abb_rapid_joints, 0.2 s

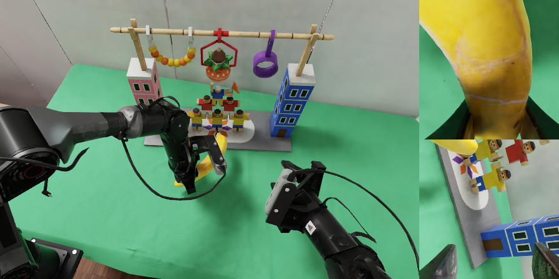R joints 27 61 -14 -3 -17 -66, 266 -167 179, 78 43 -45, 56 -16 81, 52. L joints -38 115 -74 -13 54 29, 267 47 59, -13 -13 -98, -85 -49 18, 29. Camera 10 -66 724, 49 11 -86, 21 -98 0
T_ROB_R: MoveAbsJ [27.1,61.3,-13.9,-2.7,-16.8,-65.6], vmax, fine, tool0;
T_ROB_R: g_MoveTo 51.6;
T_ROB_L: MoveAbsJ [-37.7,115.4,-74.2,-12.5,54.5,29.1], vmax, fine, tool0;
T_ROB_L: g_MoveTo 28.5;

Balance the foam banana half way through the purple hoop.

T_ROB_R: MoveAbsJ [31.8,68.6,-12.9,-0.3,-26.5,-77.7], vmax, fine, tool0;
T_ROB_R: g_MoveTo 52.3;
T_ROB_L: MoveAbsJ [-37.4,116.5,-77.4,-10.5,57.1,41.0], vmax, fine, tool0;
T_ROB_L: g_MoveTo 0.0;
